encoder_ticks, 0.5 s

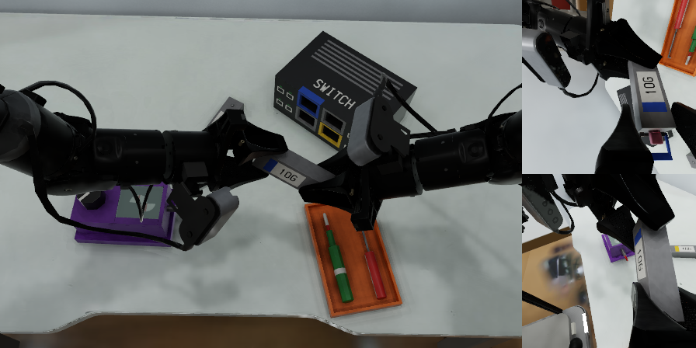R joints 11 117 -39 -84 -56 34, 273 -69 183, 11 86 -50, 93 -26 -24, 24. L joints -27 117 -41 54 -53 76, 292 -13 212, 26 -86 -43, -12 41 -90, 46. Camera 1 0 707, 48 -1 -88, 0 -100 1
2167,3378,1602,1096,1410,2436,24,1736,3377,1581,2667,1444,2908,46

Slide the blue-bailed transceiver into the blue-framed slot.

2167,3378,1602,1096,1410,2436,0,1736,3377,1581,2666,1444,2910,0
